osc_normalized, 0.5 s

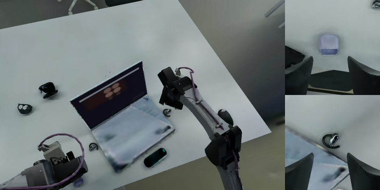R 447 -152 80, 33 -9 -94, -30 -95 -2, 58. L 112 262 93, 31 18 -93, 54 -84 2, 61. Camera 64 -19 895, 47 0 -88, 4 -100 1

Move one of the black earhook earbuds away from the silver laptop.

[0.003, -0.002, -0.003, 0.000, 0.000, 0.000, -0.32, 0.000, 0.000, 0.000, 0.000, 0.000, 0.000, -0.42]
